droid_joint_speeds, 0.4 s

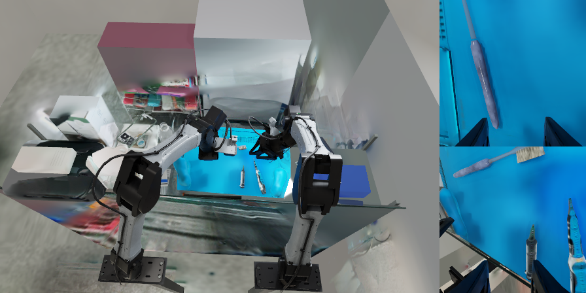R joints -1 119 94 -65 -41 2, 396 -149 96, 1 66 -75, -7 -75 -66, 34. L joints -31 121 99 -53 -1 60, 407 13 77, 25 -12 -96, -97 0 -25, 41. Camera -99 -42 938, 53 3 -85, 4 -100 -1

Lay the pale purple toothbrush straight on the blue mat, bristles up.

[0.01, -0.01, -0.02, 0.04, 0.01, 0.03, 0.65, 0.18, 0.57, 0.97, -0.69, 0.16, -0.10, 0.57]
